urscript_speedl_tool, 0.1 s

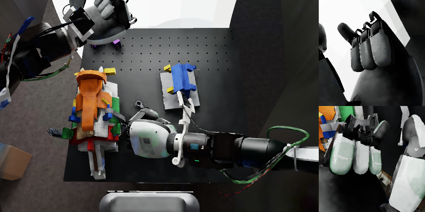R -41 659 229, -16 94 31, 99 15 4, 24, tips 40 96 68, 43 50 76, 23 76 1, 39 72 -12, 53 71 -25. L -113 352 443, 4 -56 83, 77 54 33, 22, tips 33 -97 75, 36 -52 82, 15 -76 10, 30 -76 -4, 44 -76 -15. Camera 700, -2 92 39, 100 3 0

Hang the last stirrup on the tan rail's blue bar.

speedl(in_tool([0.000, -0.003, 0.050, -0.04, -0.01, -0.01]), a=5) # right
rq_move(195) # right
set_thumb([0.000, 0.000, 0.000]) # right
set_index([0.000, 0.000, 0.000]) # right
set_middle([0.000, 0.000, 0.000]) # right
set_ring([0.000, 0.000, 0.000]) # right
set_little([0.000, 0.000, 0.000]) # right
speedl(in_tool([0.000, 0.000, 0.000, 0.00, 0.00, 0.00]), a=5) # left
rq_move(181) # left
set_thumb([0.000, 0.000, 0.000]) # left
set_index([0.000, 0.000, 0.000]) # left
set_middle([0.000, 0.000, 0.000]) # left
set_ring([0.000, 0.000, 0.000]) # left
set_little([0.000, 0.000, 0.000]) # left
